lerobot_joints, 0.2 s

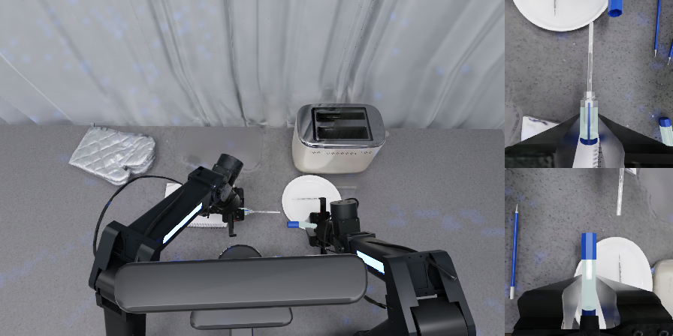R joints 3 97 32 8 -18 96, 328 -182 64, 47 32 -82, 88 -6 48, 17. L joints -29 120 86 -43 12 -118, 368 7 105, 5 -28 -96, -100 2 -6, 18. Camera 70 -19 929, 47 -1 -89, -6 -100 -2
{"right_j1.pos": 2.8, "right_j2.pos": 97.0, "right_j3.pos": 32.1, "right_j4.pos": 7.5, "right_j5.pos": -17.7, "right_j6.pos": 96.0, "right_grip.pos": 20, "left_j1.pos": -28.7, "left_j2.pos": 120.4, "left_j3.pos": 86.1, "left_j4.pos": -43.4, "left_j5.pos": 11.7, "left_j6.pos": -118.3, "left_grip.pos": 22}

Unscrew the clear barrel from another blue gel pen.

{"right_j1.pos": 3.6, "right_j2.pos": 99.3, "right_j3.pos": 39.3, "right_j4.pos": -8.2, "right_j5.pos": -17.9, "right_j6.pos": 95.9, "right_grip.pos": 0, "left_j1.pos": -28.7, "left_j2.pos": 120.4, "left_j3.pos": 86.0, "left_j4.pos": -43.4, "left_j5.pos": 11.7, "left_j6.pos": -118.3, "left_grip.pos": 0}
